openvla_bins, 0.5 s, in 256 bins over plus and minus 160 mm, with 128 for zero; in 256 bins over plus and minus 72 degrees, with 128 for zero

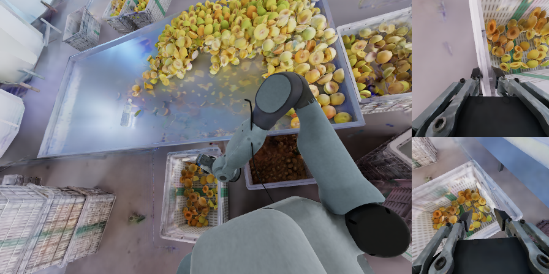R -9 151 933, -27 8 96, 45 -87 20, 51. L 3 584 928, -7 11 99, 7 -99 12, 21. Camera 1234, -36 -29 -89

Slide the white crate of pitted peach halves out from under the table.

133 140 144 125 126 122 127 116 152 126 130 129 133 0
